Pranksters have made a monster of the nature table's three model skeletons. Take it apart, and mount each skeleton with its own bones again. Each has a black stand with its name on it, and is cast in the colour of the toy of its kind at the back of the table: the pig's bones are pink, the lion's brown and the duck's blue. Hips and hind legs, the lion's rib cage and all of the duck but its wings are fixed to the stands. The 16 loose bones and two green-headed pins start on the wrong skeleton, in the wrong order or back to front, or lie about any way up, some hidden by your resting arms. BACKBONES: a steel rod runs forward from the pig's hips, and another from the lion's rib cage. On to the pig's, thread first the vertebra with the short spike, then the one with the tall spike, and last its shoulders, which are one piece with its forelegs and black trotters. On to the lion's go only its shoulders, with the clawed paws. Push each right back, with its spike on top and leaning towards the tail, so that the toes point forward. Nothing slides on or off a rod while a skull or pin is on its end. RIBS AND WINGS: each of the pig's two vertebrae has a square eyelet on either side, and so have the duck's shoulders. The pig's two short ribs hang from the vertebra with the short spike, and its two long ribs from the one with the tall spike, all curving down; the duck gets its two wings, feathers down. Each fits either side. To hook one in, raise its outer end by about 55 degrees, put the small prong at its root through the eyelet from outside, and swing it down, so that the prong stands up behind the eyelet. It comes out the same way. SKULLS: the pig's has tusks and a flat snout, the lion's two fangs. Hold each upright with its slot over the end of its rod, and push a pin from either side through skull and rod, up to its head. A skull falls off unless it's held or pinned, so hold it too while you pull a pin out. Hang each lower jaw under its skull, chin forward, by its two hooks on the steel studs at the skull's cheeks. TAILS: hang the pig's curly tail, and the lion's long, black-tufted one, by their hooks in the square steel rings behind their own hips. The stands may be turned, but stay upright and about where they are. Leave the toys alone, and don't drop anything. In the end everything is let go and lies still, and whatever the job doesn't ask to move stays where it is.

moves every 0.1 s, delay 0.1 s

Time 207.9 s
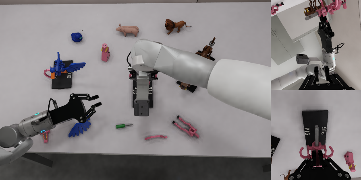C567 R505685340501598521400501502005e565590280 L473663315593488534464471589015e377628231

R499500507
R499501504
Re502506501
Re502505501
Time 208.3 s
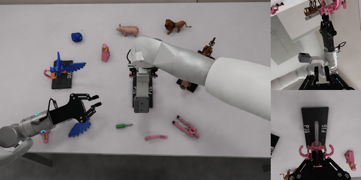C567 R505685342501598521400501501005e564591280 L473663315593488534464471589015e377628231

hold
hold
hold
R500500501499501501514 L494489498498496494500
R500500501499501501510 L488477496495493488500
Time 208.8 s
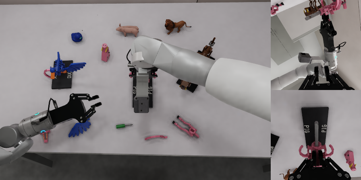C567 R505685342501598521400501502006e564592280 L473662315593487535462473588015e377628231

R500492498500500500507 L482466493491490482500
R499483496 L479459492489487478500
R499478497 L478464494489487478500
R500478497 L478469497488488477500
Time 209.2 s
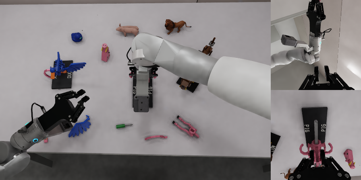C567 R505681342501598520400500502015e566590280 L464648314579469553443498582015e374623224

R503479495500502501500 L477478504487489477500
R505479495500504502500 L477485509487490477500
R512485496500509505500 L477493515488490476500
R518491495499514508500 L477498518488490476500
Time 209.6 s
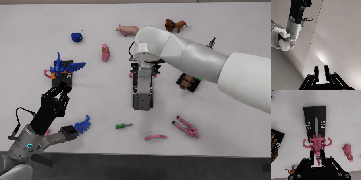C567 R507673340499598520400497507015e570586278 L453639318554459573436535568015e372620221

R523494494498516509500 L478502520487491476500
R523495494498516509500 L478502521487492476500
R523495495498517510500 L480505519487492476500
R523495494498517510500 L481508517488493476500
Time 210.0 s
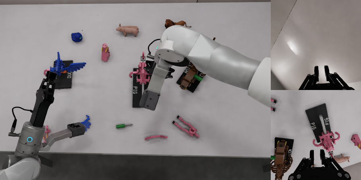C567 R516671337491598519406485531015e582585274 L442641328527462588446570547015e373623222

R523495494498517509500 L483513513488494475500
R523495494498516509500 L483516511488494475500
R523495494499516509500 L486521507488495474500
R523495494499517510500 L487524504488495474500
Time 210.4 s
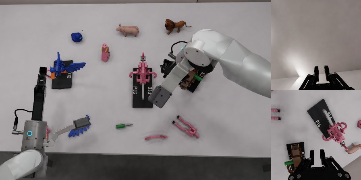C567 R526670335482596520420474554015e595586267 L433648334505475597473593526015e374627223

R522495494498517510500 L489527502488495474500e503514493
R523495495498517509500 L489528501489496474500e503512492
R518496495499513507500e522510483 L488530499489496473500
R513497496499509506500e517510486 L488529499490495474500
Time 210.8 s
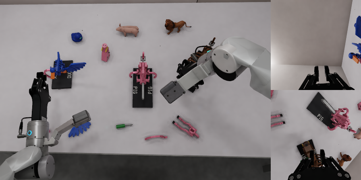C567 R535668333474594524440465572015e605588259 L428661335492495600510599506015e375632221

R506500497499504503500 L491526498491496473500
R501500499 L492526497491496473500
L493524495492496473500
L495522493493496473500
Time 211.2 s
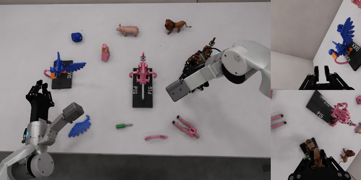C567 R538668332472593525446464576015e609590256 L424673334488516598549587492015e375632218

L496521491494496473500
L498520490495496473500
L498520490495496473500
L498520491495496472500
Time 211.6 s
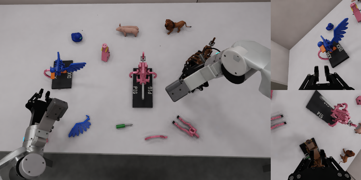C567 R537668332472593525446464575015e609590256 L424683330492531595581557488015e374630216

L496519496496496472500
L493519502497495473500
L488517511499494473500
L487516518500494472500
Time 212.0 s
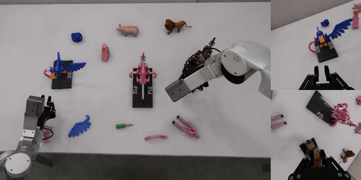C567 R537668332472593525445464575015e609590256 L422691330501539592598518491015e374628214

L483515527500493472500
L480513533501492473500
L481509535503493477500
L483509533502494481500
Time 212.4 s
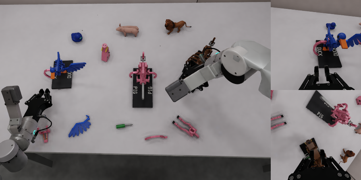C567 R537668332472593525445464575015e609590256 L417698340509538592597476500015e377637215

L490507525501496490500
L496504519501498497500e512519507
L501501510e507511503
L499499504
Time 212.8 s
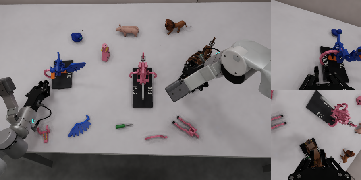C567 R537668332472593525445464575015e609590256 L414701349510536593593464504015e382646217

L499498501
hold
hold
L501502508
L501504513
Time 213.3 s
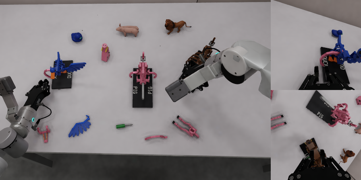C567 R537668332472593525445464575015e609590256 L414701350509536593593464505015e383647218

L501503511
L501503510
L502503509
L502503508
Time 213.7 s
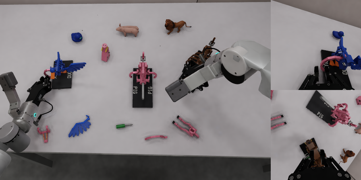C567 R537668332472593525445464575015e609590256 L414702355509536593593464505015e385650221

L501502505
L501502505
L501503506
L501502506
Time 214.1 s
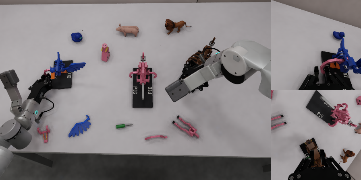C567 R537668332472593525445464575015e609590256 L415703357509536593593464505015e387652222

L501502504500500500495
L501501503500500500495
L501501502500501500487
L501500501500501500490
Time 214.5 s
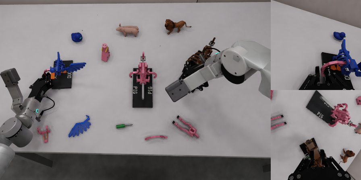C567 R537668332472593525445464575015e609590256 L415704359509536593593463505009e388653224

L501501500500500500495
L501501500500500500495
L501501500500500500495
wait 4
L497498500499500508495
L494495500499500516495
L494493499499500518495
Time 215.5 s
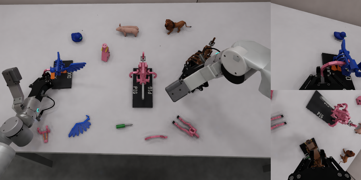C567 R537668332472593525445464575015e609590256 L414703359506536593596471505006e387652224

L494493499498500518495
L494492499498501518495
L495491499498501518495
L495491499499500518495
